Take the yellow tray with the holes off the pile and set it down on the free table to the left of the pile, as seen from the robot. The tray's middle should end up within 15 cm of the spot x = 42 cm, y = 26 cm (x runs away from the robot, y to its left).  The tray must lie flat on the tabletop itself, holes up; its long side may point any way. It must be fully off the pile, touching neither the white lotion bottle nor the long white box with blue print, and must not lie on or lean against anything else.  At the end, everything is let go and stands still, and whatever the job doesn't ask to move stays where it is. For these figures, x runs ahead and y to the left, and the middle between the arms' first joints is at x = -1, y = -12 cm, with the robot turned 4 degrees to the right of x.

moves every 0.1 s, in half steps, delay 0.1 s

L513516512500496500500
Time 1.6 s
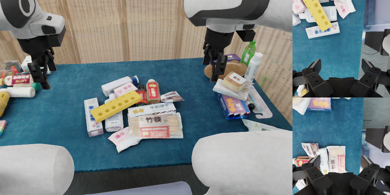C543 R552606392499600502506502400085e559524272 L424605382502600501511501401085e435524264

L528532526500494500500
L540546537499490498500
L540546540499488498500
L535542538500486497500
L537542537500486497500
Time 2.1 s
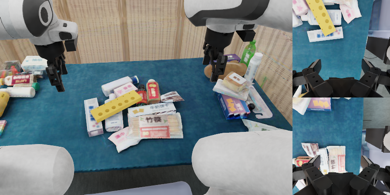C543 R552606392499600502506502400085e559524272 L432614389502600501519500402085e435520272

L537544537500486497500
L538544538499484498500
L538544538499482498500
L538546538500482497500
L538546538500484497500
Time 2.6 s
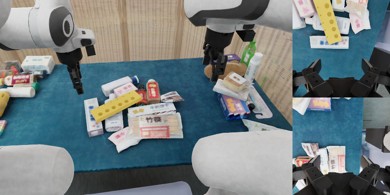C543 R552606392499600502506502400085e559524272 L441626398504600501533500406085e435517287

L537546537500484497500
L537544537499482498500
L537546537500482497500
L536548535499484498500
L537548537500486497500
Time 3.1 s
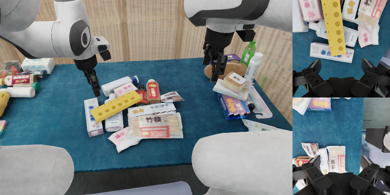C543 R552606392499600502506502400085e559524272 L450637407506600502547499412085e436516303

L534548537499488498500
L532544534500490500500
L518530521500494500500
L516524518500496500500
L513522515500496500500
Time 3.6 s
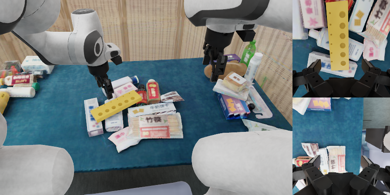C543 R552606392499600502506502400085e559524272 L458648414507600502554498416085e436518318

L517526517
L515524514500498500500
L507512508
L505510509
L507512508
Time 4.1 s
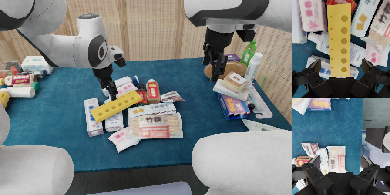C543 R552606392499600502506502400085e559524272 L460652416507600502556498417085e436519324

L508516509
L508514509
L508512509
L505510506
L503506503
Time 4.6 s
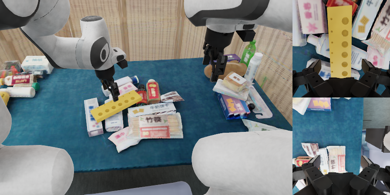C543 R552606392499600502506502400085e559524272 L462655418507600502556498417085e436520327

hold
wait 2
L509522508
L520542514
L524562516
L517564514498498501500
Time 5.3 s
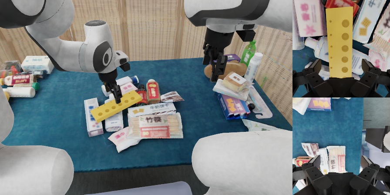C543 R552606392499600502506502400085e559524272 L465661419507600502556497417085e436523333

L504554507
L502548506
L503536503
L501528502
L501514502500500500460
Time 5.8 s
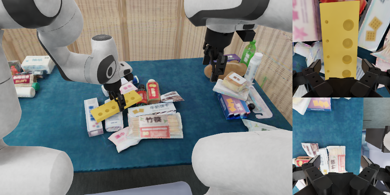C543 R552606392499600502506502400085e559524272 L466673420506600501557497418085e437528343

L500508503500500500460
L500502503500500500460
L498500501500500500460
L500502500500500500460
L500502500500500500460
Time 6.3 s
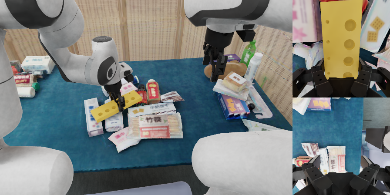C543 R552606392499600502506502400085e559524272 L467674421506600501557497418063e437529344

L500488500500500500460
L500474500
L499450498
L500436497
L500440494
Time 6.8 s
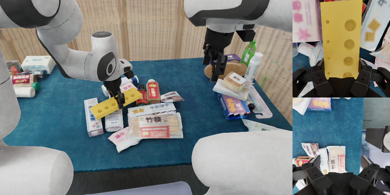C543 R552606392499600502506502400085e559524272 L467668421506600501557498418063e437527341

L500448497
L500474497
L500490497
hold
hold
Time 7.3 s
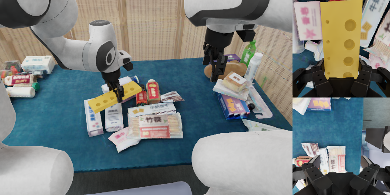C543 R552606392499600502506502400085e559524272 L466660421506600501557497418063e437523334

hold
hold
L476490494
L454482487
L434478478
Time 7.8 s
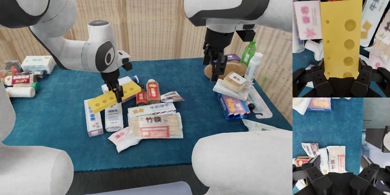C543 R552606392499600502506502400085e559524272 L464659420507600501557497418063e436523333

L434480475
L435488477500500503490
L432492477
L432496477
L432498477498500501490
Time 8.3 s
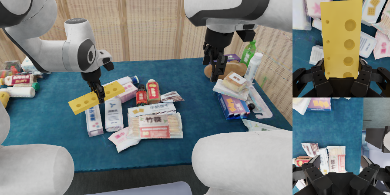C543 R552606392499600502506502400085e559524272 L447656415505600501557498418063e433519325

L434498478500500503490
L434498478
L432498477
L432498477500500503490
L434498478
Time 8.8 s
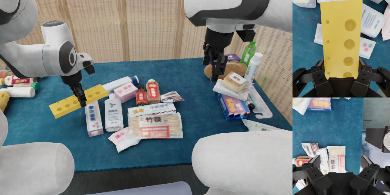C543 R552606392499600502506502400085e559524272 L429656409504600501557499418063e431518320

L434498478498502504490
L431500478
L431500478
L434502478
L435506477500500503490
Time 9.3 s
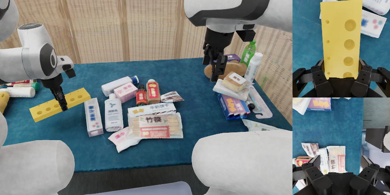C543 R552606392499600502506502400085e559524272 L411656404502600500557499418063e428518318

L438518480
L441528480
L447546485
L453554488
L467562492
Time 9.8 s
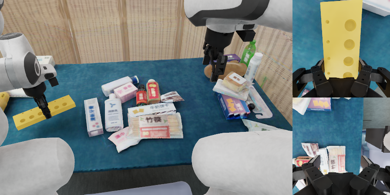C543 R552606392499600502506502400085e559524272 L396663399501600500557499418063e424519322

L475564495
L485566497
L490566501
L496558501
L497548503
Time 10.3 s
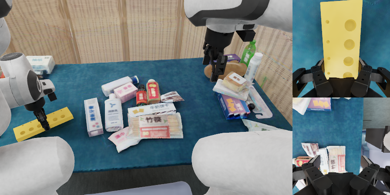C543 R552606392499600502506502400085e559524272 L391680397501600500557499418063e418525336

L500532503
L500522503
L500512503
L500512500
L500512500500500500522
